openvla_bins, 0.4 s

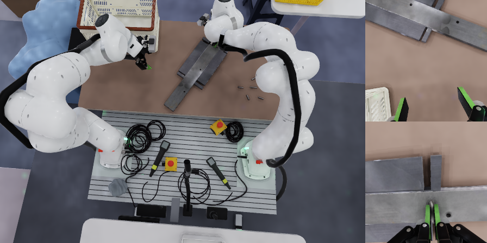R 190 -454 1306, 0 26 97, 57 -79 21, 8. L -170 -317 1161, 41 23 88, 0 97 -26, 88. Camera 1182, 1 -25 -97

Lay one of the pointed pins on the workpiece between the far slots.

127 129 133 128 128 128 0 128 128 128 128 128 128 255
